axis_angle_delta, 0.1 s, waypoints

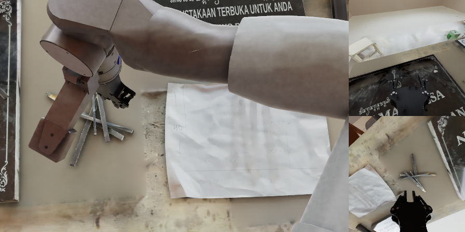R 358 -85 83, 0 1 -100, 56 83 1, 19. L 475 342 138, 80 -20 -57, -26 -96 -2, 70. Camera 150 -172 757, 24 -3 -97, -6 -100 1

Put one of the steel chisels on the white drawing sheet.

right position: -4.3 1.2 -1.2; rotation: -0.02 -0.02 1.00 28.6; gripper: 1.8
